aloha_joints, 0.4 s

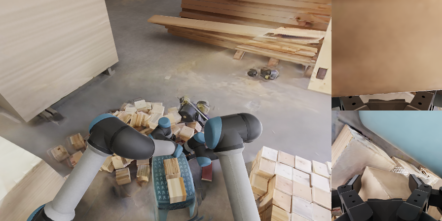R joints -171 -31 105 -174 -62 164, 564 -42 113, 8 49 -87, -48 78 40, 72. L joints -220 -30 82 -146 -93 283, 634 11 135, 1 -9 -100, 60 -80 8, 74. Camera -71 42 1226, 71 -2 -71, -5 -100 -2
[-3.841, -0.532, 1.434, -2.543, -1.630, 4.942, 0.87, -2.983, -0.544, 1.827, -3.029, -1.085, 2.859, 0.85]

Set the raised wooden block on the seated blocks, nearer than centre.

[-3.845, -0.538, 1.438, -2.541, -1.630, 4.937, 0.74, -2.985, -0.553, 1.837, -3.029, -1.084, 2.856, 0.72]
